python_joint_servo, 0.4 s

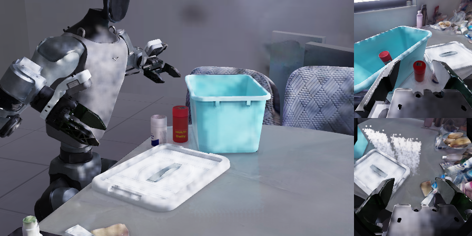R joints 10 -38 -67 -49 15 73 83, 175 -278 179, 74 32 -59, 39 -92 -1, 82. L joints 54 9 64 -48 -50 10 -65, 106 232 184, 89 -38 -27, -41 -91 -10, 63. Camera 612 -935 451, -36 88 -30, 92 38 0
right.servo_j([0.179, -0.655, -1.176, -0.857, 0.256, 1.277, 1.450])
right.gripper.move(0.082)
left.servo_j([0.940, 0.161, 1.125, -0.842, -0.872, 0.167, -1.132])
left.gripper.move(0.063)

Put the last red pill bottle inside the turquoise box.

left.servo_j([0.893, 0.103, 0.782, -0.875, -0.512, 0.245, -0.952])
